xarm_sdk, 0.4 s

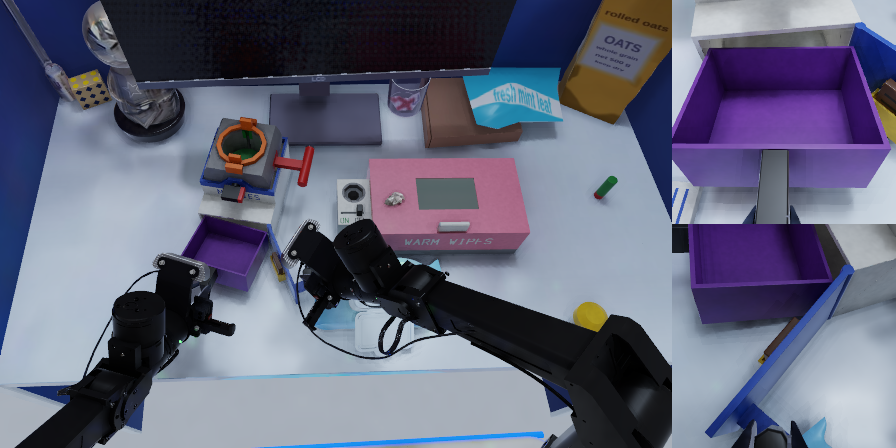R 322 29 80, 40 60 -70, 83 -56 0, 17. L 307 197 71, 77 -29 -57, -34 -94 2, 14. Camera 7 20 851, 46 -5 -89, -6 -100 2
right.set_servo_cartesian([322.0, 28.9, 80.5, -179.8, -45.7, 56.1])
right.set_gripper_position(162)
left.set_servo_cartesian([307.2, 196.8, 70.5, 178.0, -55.1, -18.4])
left.set_gripper_position(134)

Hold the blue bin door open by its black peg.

right.set_servo_cartesian([322.1, 28.8, 80.5, -179.8, -45.8, 56.1])
right.set_gripper_position(21)
left.set_servo_cartesian([311.1, 190.4, 70.5, 180.0, -55.0, -13.7])
left.set_gripper_position(0)
